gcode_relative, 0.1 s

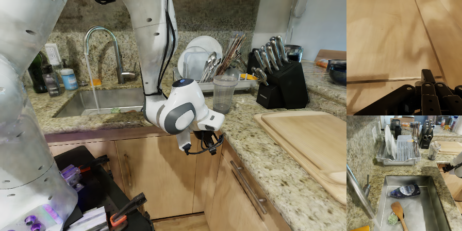R 548 -143 61, 37 -18 -91, 59 80 8, 0. Camera 42 -429 531, 61 63 -47, 72 -70 0

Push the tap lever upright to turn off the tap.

G91 G1 X-5.5 Y4.2 Z16.6 A1.3 B2.5 C0.2 S0.0
